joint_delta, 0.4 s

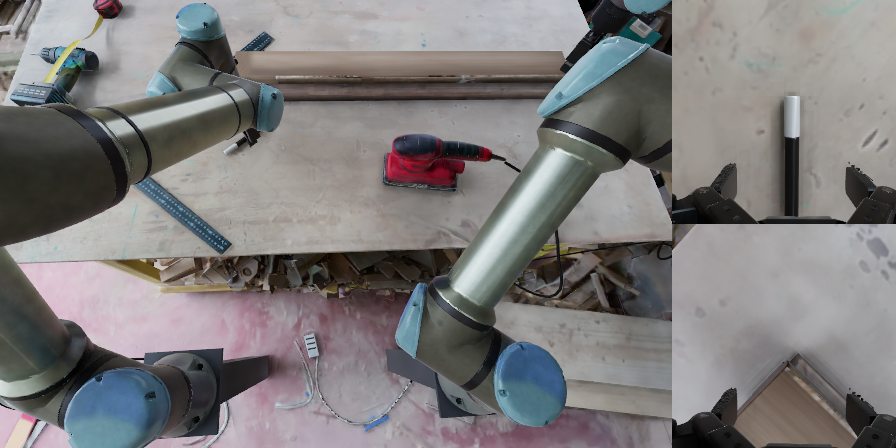R joints 53 -37 44 -98 -90 -77, 746 -695 109, 0 0 -100, -66 75 0, 88. L joints 67 -62 100 -128 -91 28, 608 194 39, 0 0 -100, 77 64 0, 87. Camera 70 -2 758, 35 -4 -94, -6 -100 2

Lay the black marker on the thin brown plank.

L501499503496499501501
